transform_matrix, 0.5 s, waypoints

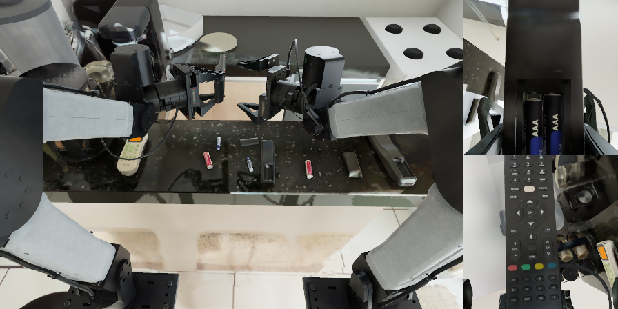R 401 -2 197, 55 82 -17, -28 -1 -96, 94. L 386 56 207, 53 -84 -16, 25 -3 97, 48. Camera -84 8 550, 62 3 -78, 3 -100 -1
right matrix: 0.790 -0.278 0.547 0.401 -0.572 -0.010 0.820 -0.002 -0.223 -0.960 -0.167 0.197; gripper: 0.094
left matrix: 0.813 0.249 0.526 0.386 0.549 -0.029 -0.835 0.056 -0.193 0.968 -0.160 0.207; gripper: 0.048

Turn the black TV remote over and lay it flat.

right matrix: 0.790 -0.279 0.547 0.401 -0.572 -0.010 0.820 -0.001 -0.223 -0.960 -0.167 0.197; gripper: 0.095
left matrix: 0.813 0.283 0.508 0.385 0.530 -0.001 -0.848 0.049 -0.239 0.959 -0.151 0.204; gripper: 0.003
